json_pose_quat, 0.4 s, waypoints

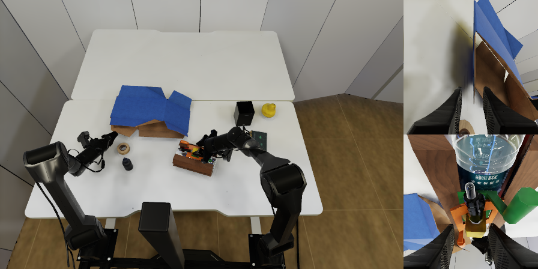R 349 -40 121, 19 63 -76, -96 27 -2, 38. L 432 343 63, 87 -39 -31, 1 -61 79, 23. Camera -144 -48 997, 54 0 -84, 4 -100 3
{"right": {"position": [0.349, -0.040, 0.121], "rotation": [0.283, -0.571, 0.743, 0.203], "gripper": 0.038}, "left": {"position": [0.432, 0.343, 0.063], "rotation": [0.377, 0.779, 0.224, 0.448], "gripper": 0.023}}

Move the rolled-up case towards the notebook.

{"right": {"position": [0.345, -0.040, 0.111], "rotation": [0.274, -0.568, 0.747, 0.210], "gripper": 0.000}, "left": {"gripper": 0.024}}
